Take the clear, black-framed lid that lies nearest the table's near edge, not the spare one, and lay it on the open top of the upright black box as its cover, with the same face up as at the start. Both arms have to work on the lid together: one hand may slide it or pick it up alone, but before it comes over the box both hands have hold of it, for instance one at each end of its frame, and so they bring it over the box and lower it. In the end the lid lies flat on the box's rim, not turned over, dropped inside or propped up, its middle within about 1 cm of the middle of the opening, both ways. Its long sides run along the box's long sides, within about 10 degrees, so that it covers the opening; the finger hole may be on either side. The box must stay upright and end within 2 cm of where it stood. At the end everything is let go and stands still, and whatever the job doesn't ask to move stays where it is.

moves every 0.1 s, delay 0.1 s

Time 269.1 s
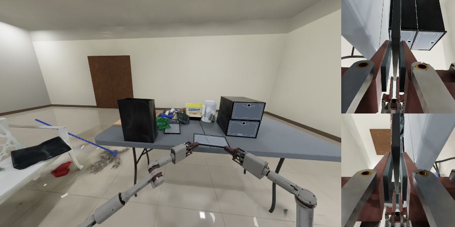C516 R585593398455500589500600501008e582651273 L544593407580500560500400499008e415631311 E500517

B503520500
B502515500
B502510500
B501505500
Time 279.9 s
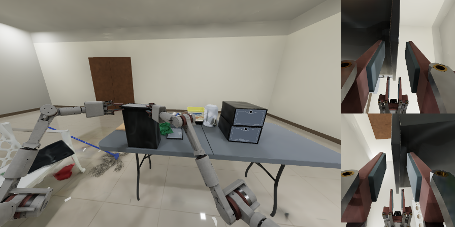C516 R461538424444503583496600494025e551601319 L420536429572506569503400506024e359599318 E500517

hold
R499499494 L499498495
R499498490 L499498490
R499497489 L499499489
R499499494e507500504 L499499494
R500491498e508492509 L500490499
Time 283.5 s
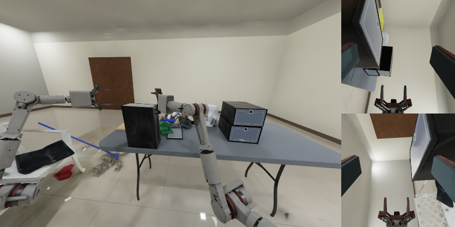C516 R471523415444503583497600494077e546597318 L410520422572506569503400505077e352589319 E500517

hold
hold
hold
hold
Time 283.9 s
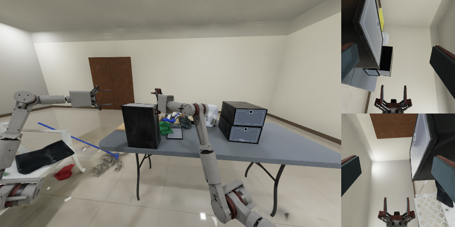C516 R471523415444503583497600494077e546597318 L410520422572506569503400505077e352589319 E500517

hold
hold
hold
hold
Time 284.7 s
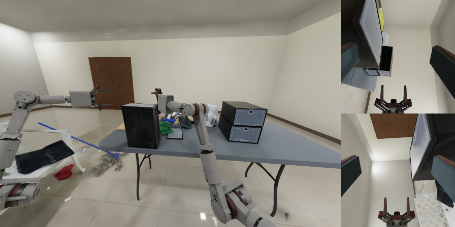C516 R471523415444503583497600494077e546597318 L410520422572506569503400505077e352589319 E500517

done
